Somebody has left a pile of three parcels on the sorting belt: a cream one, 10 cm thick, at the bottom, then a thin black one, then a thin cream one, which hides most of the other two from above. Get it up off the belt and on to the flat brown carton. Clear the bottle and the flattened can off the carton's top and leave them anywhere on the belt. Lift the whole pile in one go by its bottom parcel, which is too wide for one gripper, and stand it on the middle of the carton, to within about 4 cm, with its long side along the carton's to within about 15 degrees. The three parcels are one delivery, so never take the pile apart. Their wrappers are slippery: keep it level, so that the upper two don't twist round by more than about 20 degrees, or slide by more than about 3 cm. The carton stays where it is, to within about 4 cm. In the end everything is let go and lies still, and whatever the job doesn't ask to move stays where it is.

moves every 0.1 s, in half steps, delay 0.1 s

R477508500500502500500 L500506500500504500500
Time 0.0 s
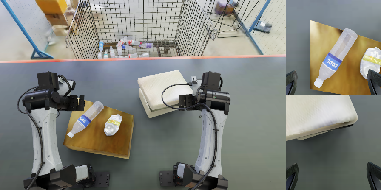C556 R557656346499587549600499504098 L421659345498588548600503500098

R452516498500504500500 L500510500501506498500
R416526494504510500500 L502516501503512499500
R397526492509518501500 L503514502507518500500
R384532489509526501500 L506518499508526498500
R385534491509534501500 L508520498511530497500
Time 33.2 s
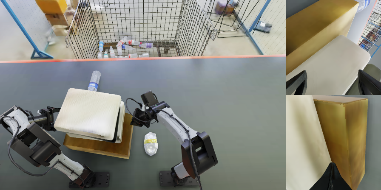C556 R487699340434575501573565477000 L395691349558560555506429571071

R509474515507496504500 L470500510
R503478514507496504500 L476504508
R499478516507498504500 L481506504
R498480515505498503500 L482506505
R499480516506500502500 L482506505
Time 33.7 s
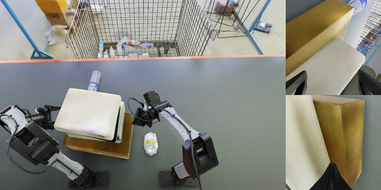C556 R488698340433575501573565479000 L394691349558560555506429570071

R499480516506500502500 L482506505
R500488512 L485506505
R501496506 L492502502
L496500502
hold
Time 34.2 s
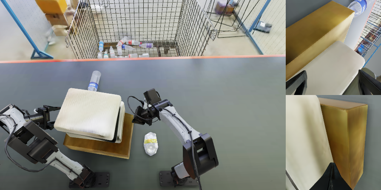C556 R488695341433574503572567481000 L391692350558560555506429570071

hold
hold
hold
hold
hold
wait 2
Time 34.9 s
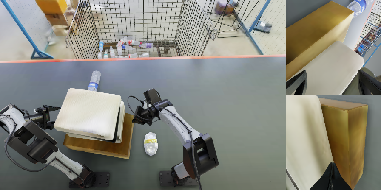C556 R488695341433574503572567481000 L391692350558559556505429570071

hold
hold
hold
hold
hold
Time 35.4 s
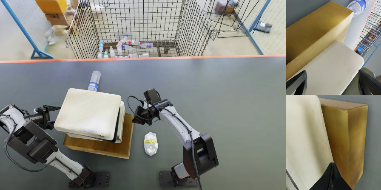C556 R488695341433574503572567481000 L391691350558559556505429570071

hold
hold
hold
hold
hold
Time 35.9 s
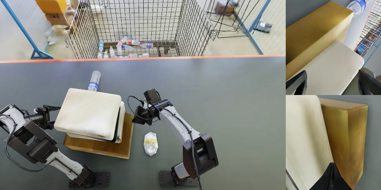C556 R488695341433574503572567481000 L391691350558559556505429570071

done
